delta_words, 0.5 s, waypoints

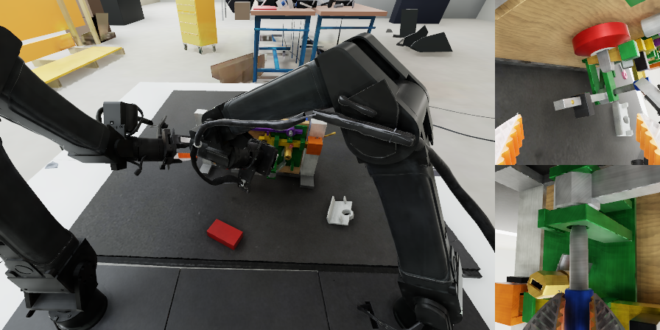R 63 355 460, 57 51 65, -76 3 65, 15. L -138 351 475, 85 33 42, 47 -83 -31, 59. Camera 487, 0 65 76, 100 0 0

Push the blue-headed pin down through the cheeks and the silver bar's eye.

R down 13 near 1 tipnear 1 close 3 L right 0 tipaway 0 open 1
